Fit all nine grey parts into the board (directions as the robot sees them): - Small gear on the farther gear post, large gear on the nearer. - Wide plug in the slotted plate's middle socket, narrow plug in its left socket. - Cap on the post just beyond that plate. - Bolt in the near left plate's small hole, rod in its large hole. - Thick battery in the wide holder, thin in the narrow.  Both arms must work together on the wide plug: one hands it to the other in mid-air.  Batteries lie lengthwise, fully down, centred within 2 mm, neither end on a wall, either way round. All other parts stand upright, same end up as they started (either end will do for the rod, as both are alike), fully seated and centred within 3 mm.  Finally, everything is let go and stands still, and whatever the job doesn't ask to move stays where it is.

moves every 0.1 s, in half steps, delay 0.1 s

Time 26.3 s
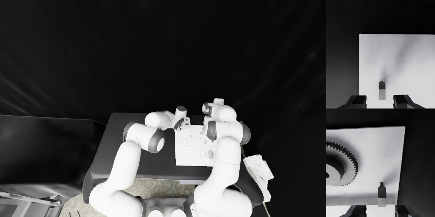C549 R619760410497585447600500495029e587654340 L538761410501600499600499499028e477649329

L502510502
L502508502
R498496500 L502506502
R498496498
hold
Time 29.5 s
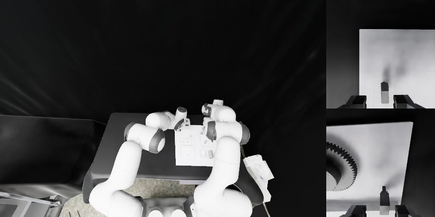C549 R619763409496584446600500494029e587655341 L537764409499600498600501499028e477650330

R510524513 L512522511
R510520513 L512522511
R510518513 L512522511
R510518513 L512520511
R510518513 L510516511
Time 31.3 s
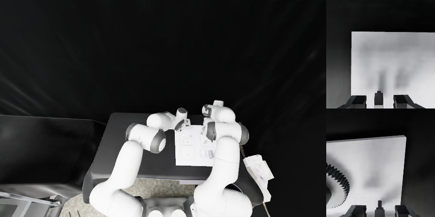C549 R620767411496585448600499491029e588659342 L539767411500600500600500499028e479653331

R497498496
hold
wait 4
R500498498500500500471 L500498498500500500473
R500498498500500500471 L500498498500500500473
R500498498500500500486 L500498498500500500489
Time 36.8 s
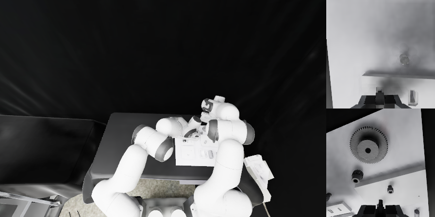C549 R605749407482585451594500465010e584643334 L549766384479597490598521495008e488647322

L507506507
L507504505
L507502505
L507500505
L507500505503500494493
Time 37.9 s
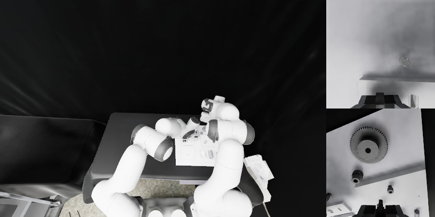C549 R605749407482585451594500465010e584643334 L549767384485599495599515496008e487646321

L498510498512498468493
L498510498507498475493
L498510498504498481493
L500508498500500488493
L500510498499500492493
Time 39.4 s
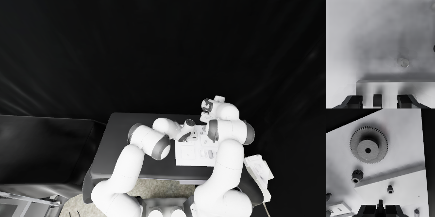C549 R605749407482585451594500465010e584643334 L549768385498600502600502497043e484643321

L495458497495500495500
L495446495495500495500
L499432490499502494500
L500420488501506496500
L512414482513514494500
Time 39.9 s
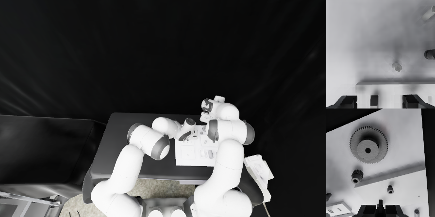C549 R605749407482585451594500465010e584643334 L550765386500600503600500497047e483642320

L521412475521520493500
R457500480498502500491 L528422472531524494500
R416500459 L530432468535526493500
R378500438498504500491 L528440470537524493500
R358494422500506498491 L526446472537524493500
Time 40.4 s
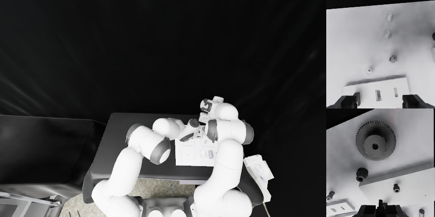C549 R600751406481584450594501465010e582642334 L559754386506598520599497483047e485636315

R368484421501506496491 L525446476537524493500
R386478423503508495491 L523446479537522493500
R408478430503508495491 L525444478537522493500
R420480434504508497491 L525444478537522491500
R447484449502506498491 L511454480524514495500
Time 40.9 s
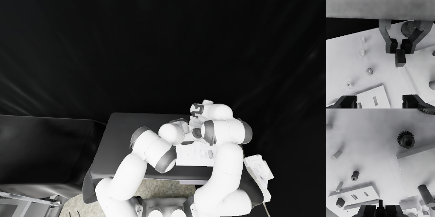C549 R578751396480584449593500464010e575634329 L568748384517589543594499465047e491635307

R469488462502506498491 L498464484512506496500
R486490474502506498491 L486474490
R494490483504506497491 L479476497
R494490485504504497491 L477478497
R494490485504504497491 L479478495
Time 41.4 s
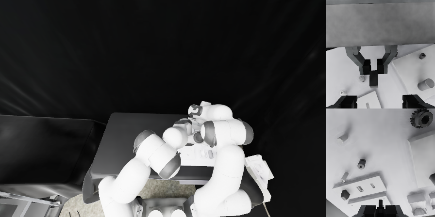C549 R573751393480584450593501463010e573631326 L571745383520585549592501460047e494634302

R494488485 L481480493
R494490489 L485484492
R497494492 L491490493
L495496497
R504502501
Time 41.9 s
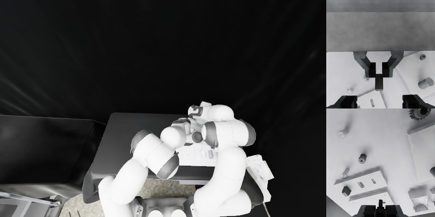C549 R572749391480585451592500462010e573629323 L569742382520585549592500461047e492632301

R505504503 L502506502
R505504503 L505506503
R503504504 L505504503
R501504504 L505504503
R501504504 L505504503
R501504504 L506504503
R503504504 L506504503
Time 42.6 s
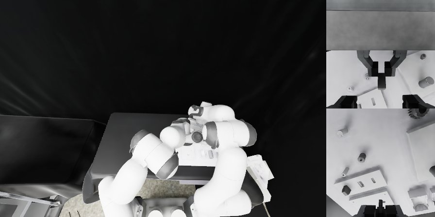C549 R572749390479585452592501461010e574628323 L568742382520585549592500461047e492631301

R503504504 L505504503
R503504504 L505504503
R503504504 L505504505
R503504504 L505504505
R503504504 L505504505
R501502504 L503504504
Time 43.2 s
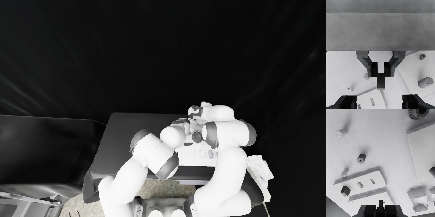C549 R573749391480585451592500462010e574629323 L568742382521585549592500461047e492631301

L502504502
hold
hold
hold
hold
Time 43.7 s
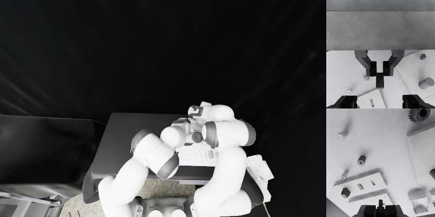C549 R573750391480585451592500462010e574629324 L569743382520585549592500461047e493632302

hold
L503510506
L506522515
L509528519
L509532521
L511528519
L510522515
L510516513
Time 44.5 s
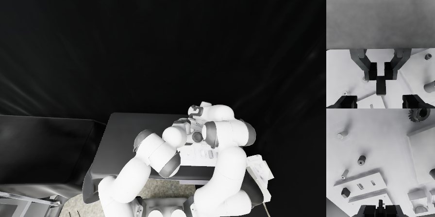C549 R573750391480585451592500462010e574629324 L570747385520585549592501461047e495635304

L508514511
L505508509
L505504505
L505502503
L504500501
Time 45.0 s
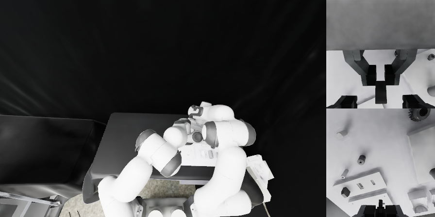C549 R573750391480585451592500462010e574629324 L570749386520585549592501461047e496637305

hold
hold
hold
hold
hold
hold
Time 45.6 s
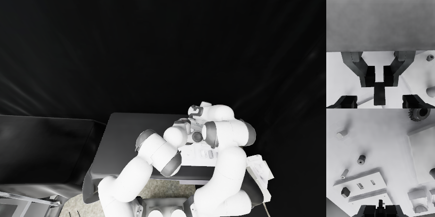C549 R573750391480585451592500462010e574629324 L571749386520585549592501461047e496638305

hold
hold
hold
L500500500502500500460
L498500500502500500460
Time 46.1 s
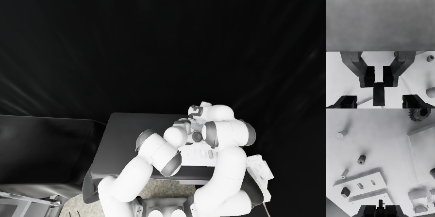C549 R573750391480585451592500462010e573629324 L571749386521585549592500461039e496638305

L498500500502500500469
L498500500502500502490
L498500500502500502491
L500500500502500502491
hold
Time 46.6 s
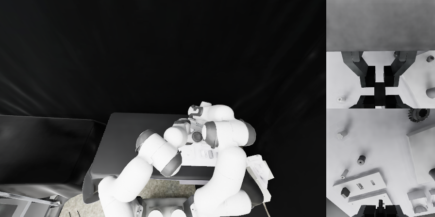C549 R573749391480585451593500462010e573629324 L571749387521585549592500461010e496638305

hold
hold
hold
hold
R500500498498500500540
R500500498498500500540
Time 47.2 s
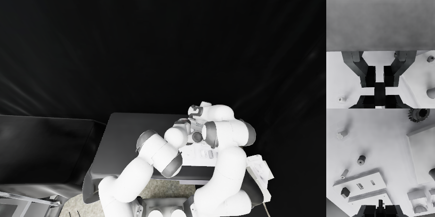C549 R573749391480585451593500462012e573629324 L571749387520584549592500461010e497638305

R500500498500500500538
R500500502500502500516
hold
hold
hold
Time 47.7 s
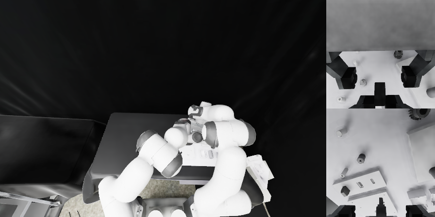C549 R573749391480585450593500462052e573629323 L571749386520584549592501461010e497638305

R506486511
R509470519
R516460532504498499500 L483506496497488506491
R524458539508496497500 L470512490494478513491
R545478548518488496500 L460518485491470519491
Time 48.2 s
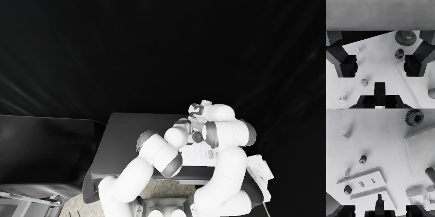C549 R574746394480585452592500462052e574629323 L570750387518585550593502464010e497638304

R562498554525480493500 L459520477487466522491
R576522556533474491500 L460518473487464522491
R583536557537472491500 L460518471487462522491
R562534540527478492500 L470510476490472514491
R561542536527478492500 L476512475489478512490
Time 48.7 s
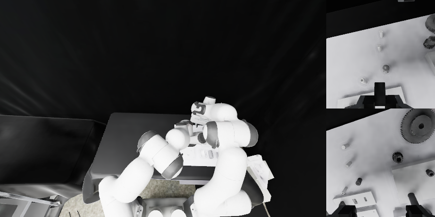C549 R584744404488593466596503472052e575628323 L562755385495588548597514483010e498638303

R564548542529476492500 L477516477489480510490
R551542533523480493500 L481512480489484508490
R559546534525478493500 L487520482491486505490
R564550540529476492500 L492526483491488505490
R553544533523480493500 L494526485492490503490
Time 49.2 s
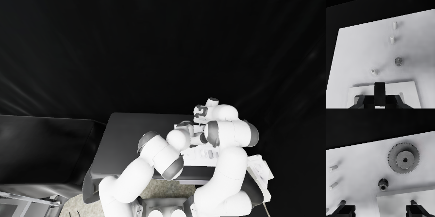C549 R593748411494598482599503483052e577630324 L558757384486588545598519492010e498638303

R550548529521482493500 L498528486492492503490
R544548528519482493500 L502526488494494501490
R538546525517484494500 L504524487494496501490
R531548520513486494500 L505522489494496501490
R524548515512488496500 L505520489494498501490
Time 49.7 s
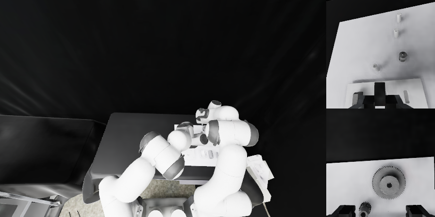C549 R602754416499600495600501493052e579632327 L557761383484589544598521494010e500640304

R520544513510490497500 L503516490494498499490
R514540510506492497500 L503514490494498499490
R509538507504494499500 L505512489494498499490
R505536507504494499500 L505512491494498499490
R505536507504494499500 L505512491496498499490
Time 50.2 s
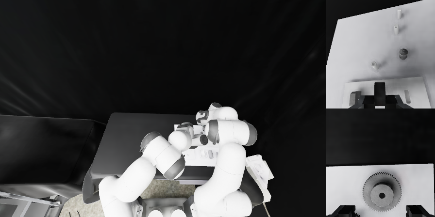C549 R604759417501600499600499495052e580635329 L557763383483589543598521494010e500641304

R505534507 L505512491496498499490
R503528508 L505512489496498499490
R503524508 L505512491496498499490
R503518508 L505510491496498499490
R503518508 L503508492496498499490
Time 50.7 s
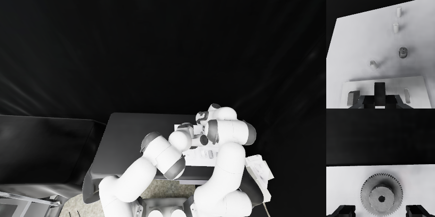C549 R604761417501600499600499496052e580636330 L557764383483589543598521494010e501642304

R503518508 L503508492496498499490
R505516507 L503506492496498499490
R505512505 L503506492
R503506506 L503504494
R501502504 L502502498
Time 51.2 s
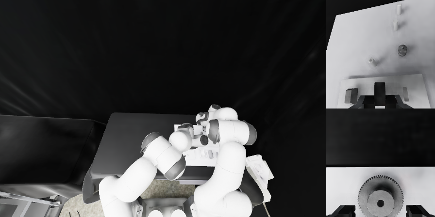C549 R605763418501600500600499498052e582637331 L558765382483589542598521495010e501642304

R499498504
hold
hold
hold
hold
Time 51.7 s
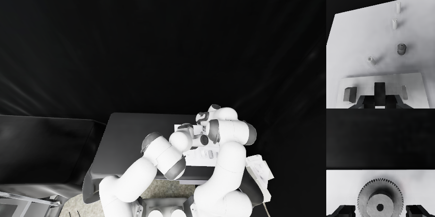C549 R605763419501600501600499498052e582638331 L558765382483589542598521495010e501642304

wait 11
R500508498 L500502502
R500516498 L503502506
R500522498 L505502507
R500524500 L505502507
R500522502 L505502509
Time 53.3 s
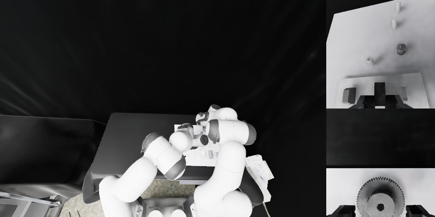C549 R605765418500600499600500498052e582638331 L558765382483589541598521495010e502643304

R501520506 L507500509
R501514508 L507500507
R501510510 L509500507
R502506512 L509502507
R502504512 L509502507
